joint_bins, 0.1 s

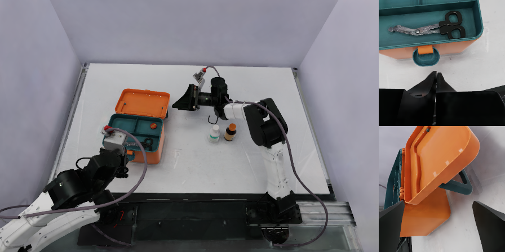R joints 25 133 82 36 -53 46, 434 57 106, 20 97 -16, 50 -24 -83, 85. L joints -53 21 38 -55 -30 -25, 149 230 184, 82 -23 -53, -25 -97 5, 0. Camera -185 39 940, 52 -3 -85, -1 -100 3

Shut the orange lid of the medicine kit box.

128 128 128 128 128 128 254 127 128 128 128 128 128 0
